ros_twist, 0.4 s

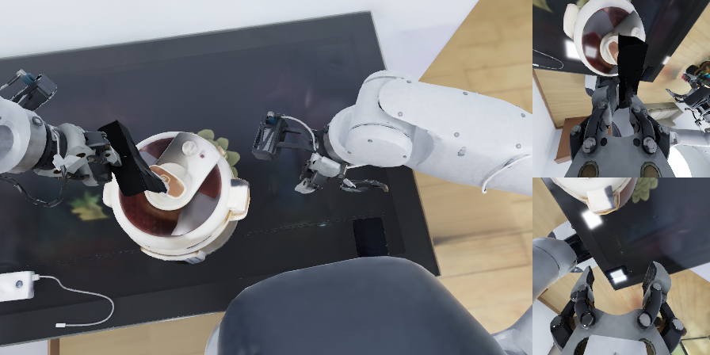R 381 -70 378, 9 29 -95, 91 -42 -4, 89. L 404 246 482, 11 -29 -95, 34 -89 31, 10. Camera 189 33 1027, 27 -4 -96, -15 -99 0

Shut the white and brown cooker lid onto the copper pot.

right_twist: {linear: {x: -0.006, y: -0.047, z: 0.002}, angular: {x: 0.00, y: -0.01, z: 0.07}}
right_gripper: {position: 0.090}
left_twist: {linear: {x: 0.025, y: -0.055, z: -0.006}, angular: {x: 0.00, y: 0.00, z: 0.00}}
left_gripper: {position: 0.000}
